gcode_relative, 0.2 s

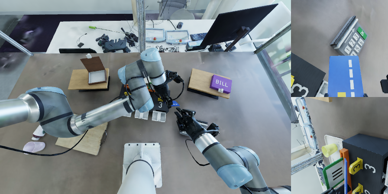R 304 -211 274, 78 30 -55, -62 22 -75, 26. L 357 -164 240, -44 -36 -82, -78 -31 55, 54. Camera 192 -36 802, 35 0 -94, -1 -100 -1

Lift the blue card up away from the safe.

T1 G91 G1 X16.7 Y-1.9 Z-13.7 A0.1 B0.0 C0.4 S26.0
T2 G91 G1 X0.0 Y0.0 Z0.0 A0.0 B0.0 C0.0 S14.5
